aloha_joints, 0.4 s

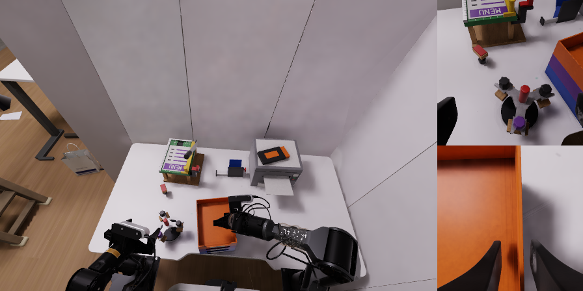R joints 66 95 -56 -26 49 71, 190 -37 125, 34 7 -94, 19 -98 0, 24. L joints -7 1 -29 -7 67 5, 97 268 254, 79 -20 -58, -22 -97 3, 100. Camera -99 12 972, 62 4 -79, 8 -100 2
[-0.115, 0.022, -0.508, -0.120, 1.165, 0.084, 1.00, 1.152, 1.663, -0.980, -0.448, 0.849, 1.246, 0.24]

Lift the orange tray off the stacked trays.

[-0.115, 0.022, -0.508, -0.120, 1.165, 0.084, 1.00, 1.149, 1.663, -0.975, -0.448, 0.849, 1.246, 0.20]
